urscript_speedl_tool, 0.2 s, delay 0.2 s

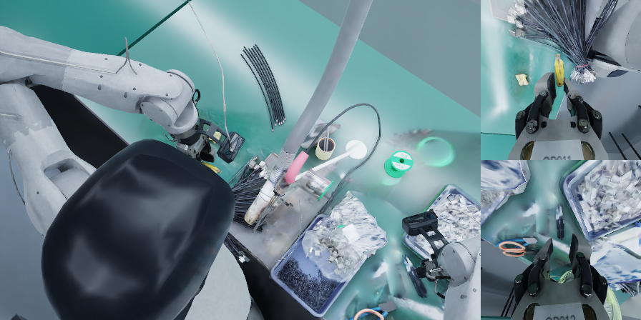R 435 1001 187, 4 99 12, 96 -7 26, 31. L -92 966 441, 23 96 -17, -42 -6 -90, 13. Camera 1094, 0 91 42, 100 0 0

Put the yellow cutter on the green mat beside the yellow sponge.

speedl(in_tool([-0.005, -0.005, 0.101, 0.00, 0.00, 0.00]), a=5) # right
rq_move(193) # right
speedl(in_tool([-0.098, -0.084, 0.012, 0.12, 0.16, -0.05]), a=5) # left
rq_move(240) # left
